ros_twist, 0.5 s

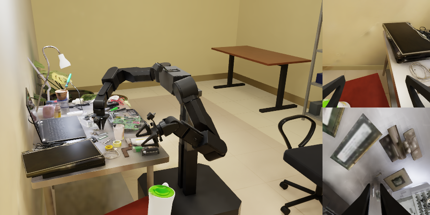R 552 -152 16, 0 0 -100, 90 -43 0, 15. L 431 411 174, 93 -1 -37, 0 -100 3, 99. Base. Camera 743 1656 806, -30 -89 -34, -95 32 0

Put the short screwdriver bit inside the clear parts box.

right_twist: {linear: {x: -0.003, y: 0.000, z: -0.010}, angular: {x: 0.00, y: 0.00, z: 0.01}}
right_gripper: {position: 0.017}
left_twist: {linear: {x: 0.000, y: 0.000, z: 0.000}, angular: {x: 0.00, y: 0.00, z: 0.00}}
left_gripper: {position: 0.099}
cmd_vel: {linear: {x: 0.000, y: 0.000}, angular: {z: 0.000}}
